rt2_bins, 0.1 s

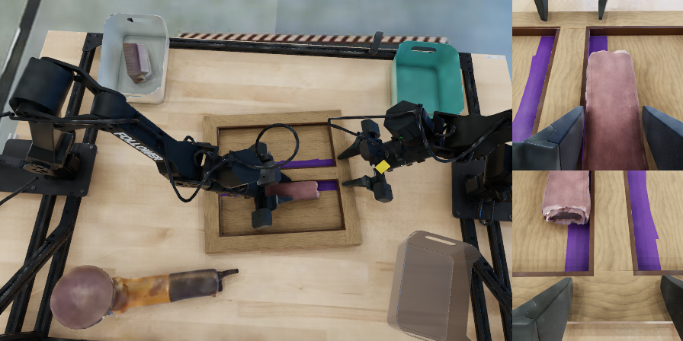R 29 -165 35, -9 71 -70, 99 12 0, 57. L -25 -35 39, 10 -82 -57, -99 -12 0, 38. Camera -276 25 795, 36 1 -93, 6 -100 1

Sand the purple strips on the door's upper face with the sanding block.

0 128 128 128 128 128 128 78 127 133 128 127 128 128 255
